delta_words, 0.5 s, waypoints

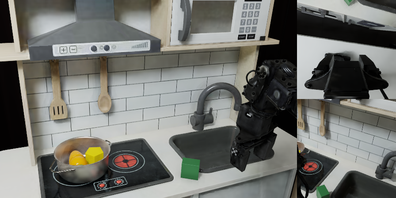R 184 287 447, -4 99 10, 82 -3 57, 50. Camera 420, 1 38 93, 100 -3 0

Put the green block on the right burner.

R left 38 down 35 away 68 tipaway 2 ccw 32 tipleft 6
